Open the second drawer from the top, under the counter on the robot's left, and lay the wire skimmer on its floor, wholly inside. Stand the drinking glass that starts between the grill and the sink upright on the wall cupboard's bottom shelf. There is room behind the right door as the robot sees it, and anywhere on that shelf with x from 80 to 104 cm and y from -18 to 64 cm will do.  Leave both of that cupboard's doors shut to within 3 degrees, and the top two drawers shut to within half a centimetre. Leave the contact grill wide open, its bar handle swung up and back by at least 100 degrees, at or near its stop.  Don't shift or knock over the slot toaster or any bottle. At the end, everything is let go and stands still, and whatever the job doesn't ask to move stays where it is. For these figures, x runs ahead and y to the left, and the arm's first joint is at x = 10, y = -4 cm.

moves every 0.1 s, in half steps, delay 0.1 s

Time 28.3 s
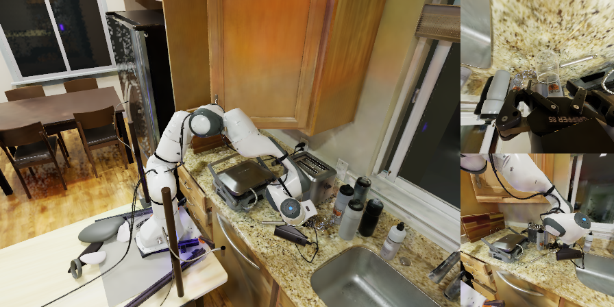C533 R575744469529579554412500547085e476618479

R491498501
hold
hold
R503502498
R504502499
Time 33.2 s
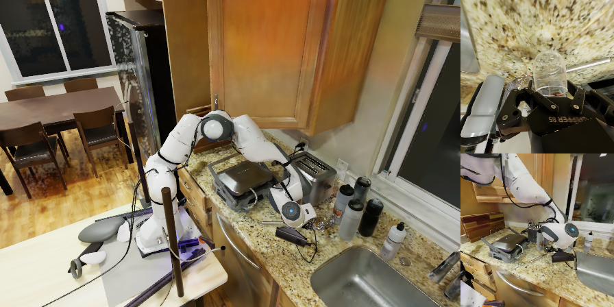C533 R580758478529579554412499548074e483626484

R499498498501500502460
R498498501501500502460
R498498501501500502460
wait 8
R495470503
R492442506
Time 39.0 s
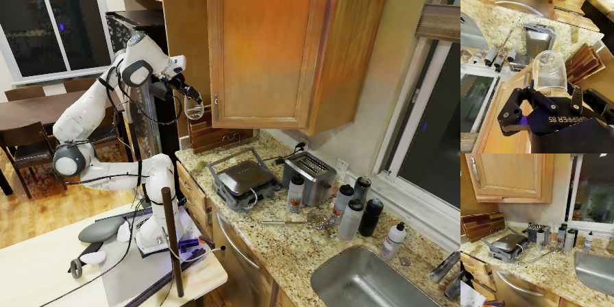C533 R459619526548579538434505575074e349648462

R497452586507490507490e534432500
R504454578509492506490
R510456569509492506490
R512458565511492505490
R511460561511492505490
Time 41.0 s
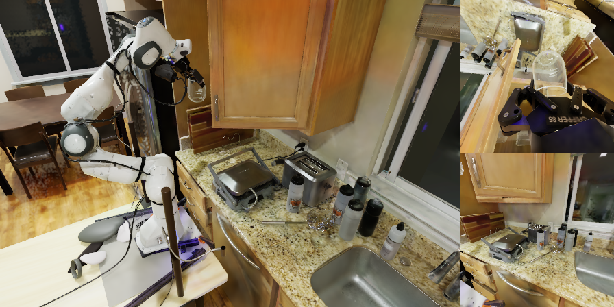C533 R461609549545579541433500574074e357634468

hold
hold
hold
hold
hold
hold
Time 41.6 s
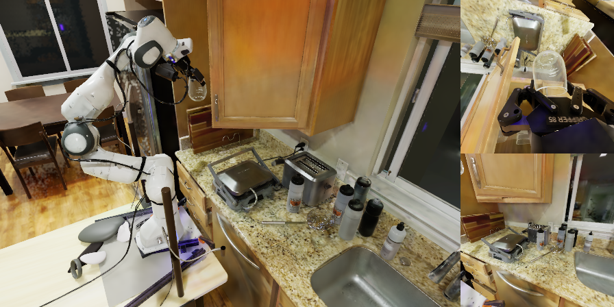C533 R461608549545579542432499573074e358633468

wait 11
R500504497
R501492526
R499480554
R499470582500502500490
R504468571
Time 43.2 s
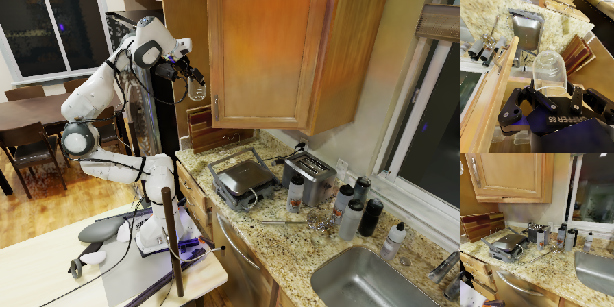C533 R460608552545579542431501572074e358632468

R515460577500508503490
R524454583501512504490
R528450588502512503490
R544450594502518503490
R556450593502522503490
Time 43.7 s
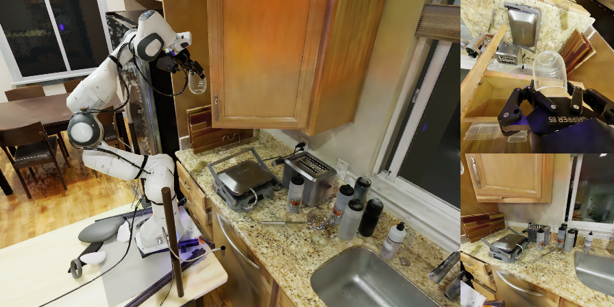C533 R460604565547579540433502574074e362628475

R558454582503522505490e570440568
R572456571502526503490e576442566
R584458563502530503490
R591458556501532502490
R601464549501532502490
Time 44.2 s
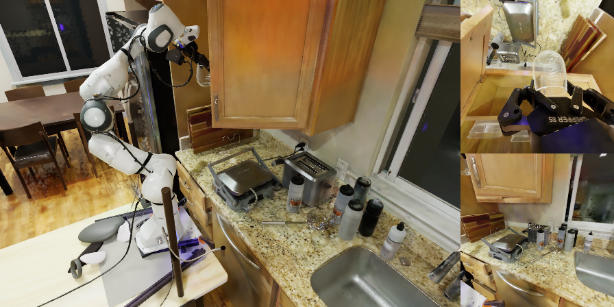C533 R470600578551579535443500582074e370621486

R606468543500532500490
R604472537500530500490
R605478531500528500490
R606484525500524500490
R604488522502522499490
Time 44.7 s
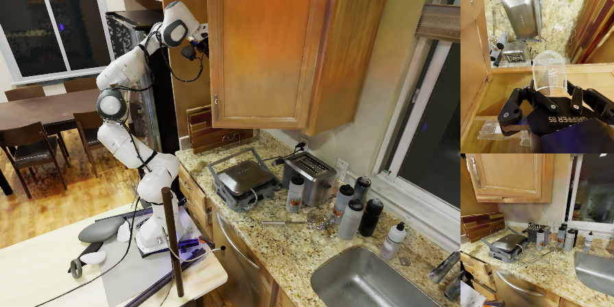C533 R487599584555579526457500590074e381616497

R605496517502518499490
R604500512502516499490e576470517
R605504509502514499490e575470513
R603510511502514499490
R601512512503512500490
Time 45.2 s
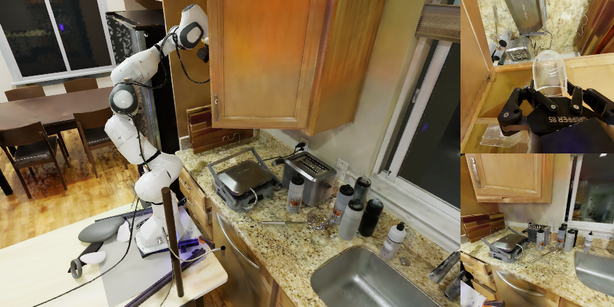C533 R505603587557579520466501594074e391613503

R599512511503512500490
R599516511502512499490
R597518512502514499490
R590518513502514499490
R588522514502514499490
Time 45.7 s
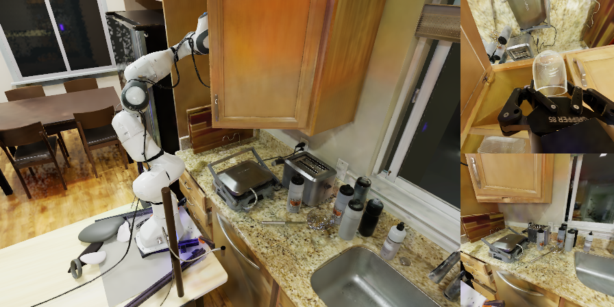C533 R523611588558580517471501596074e402611508

R586526515502514499490
R578522513503512498490
R580524517503512498490
R583522520503512498490
R570516519503512498490
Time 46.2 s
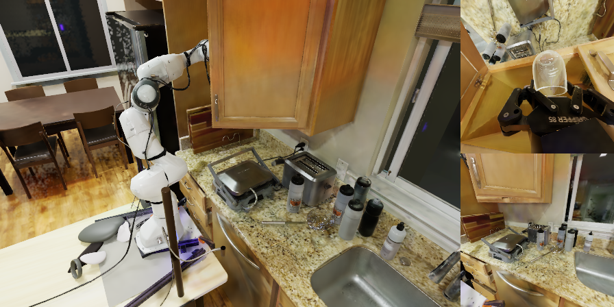C533 R536619591559580514477501597074e409611512

R575512523502510496490
R577510526502510496490e579506522
R563500524502508496490e568504516
R564496525503506498490
R559490525503506498490
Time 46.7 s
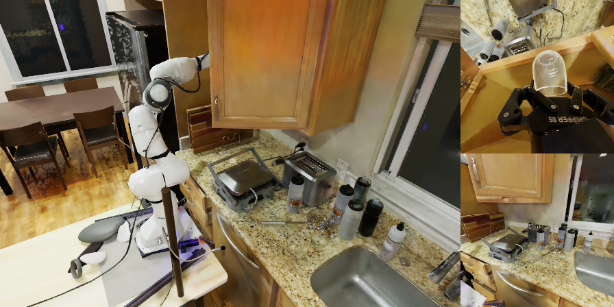C533 R548627595560580510481502598074e419613518

R553486524503504498490
R547488521503504498490
R541490520503506498490
R534490520503506498490
R526490516503506498490
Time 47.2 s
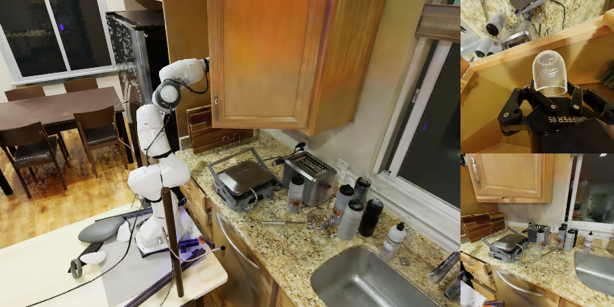C533 R556630599560580510481501598074e427615521

R519494513
R515496511
R515498511
R514500510
R513506508
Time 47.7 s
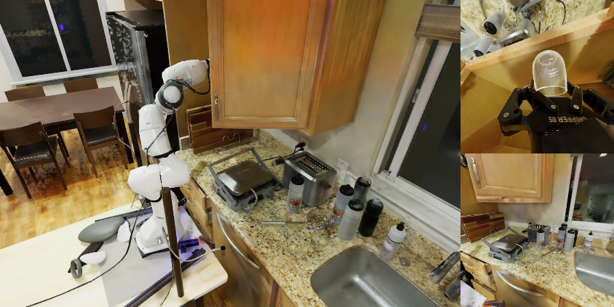C533 R558631600560579510481501598074e430617522

R510508507
R510510507
R511510505
R511510505
R510510503
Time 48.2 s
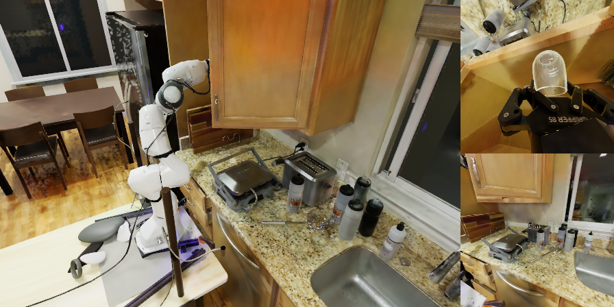C533 R559631600560579510481501598074e430617523

R510510503
R510510503
R510508503
R508508504
R507508503
R505508504
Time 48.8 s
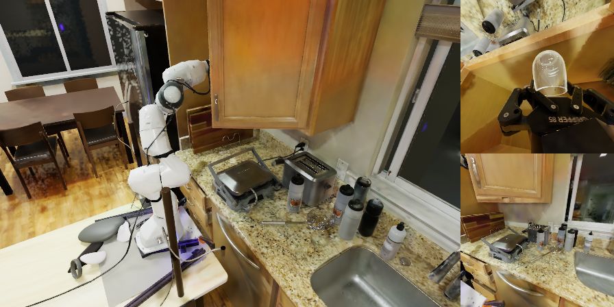C533 R559631600561579511483500598074e430617523

R505508504
R504508502
R504508502
R501508502
R501508502
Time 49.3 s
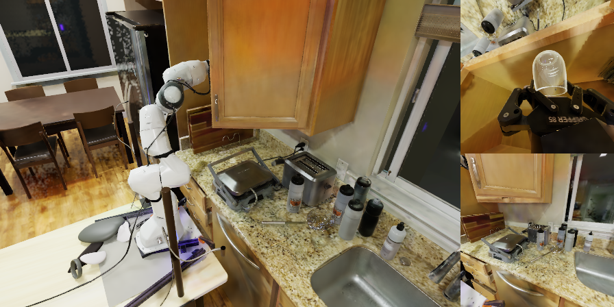C533 R560631601561579511483500599074e430617523

R501508502
R501508502498500501514
R501508502498500501511
R501508502498500501511
R500504500498500501506
R499494498
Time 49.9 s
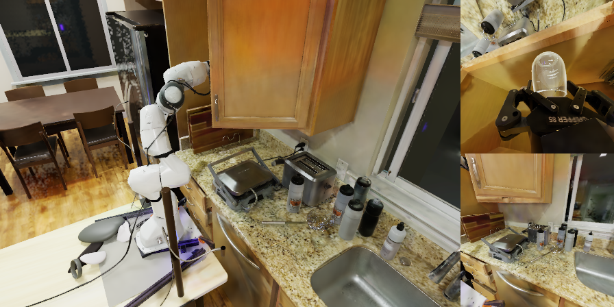C533 R560633601560579510483501599085e430618523

R496488498
R496486498
R496486498
R496486498
R495490496
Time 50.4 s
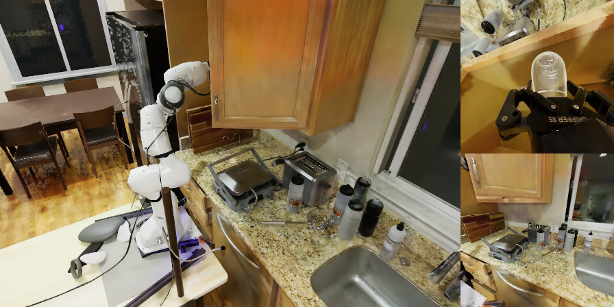C533 R560633601561579510483501599085e431618524

R495496496
R495500496
R496502498
R478486493
R461466490
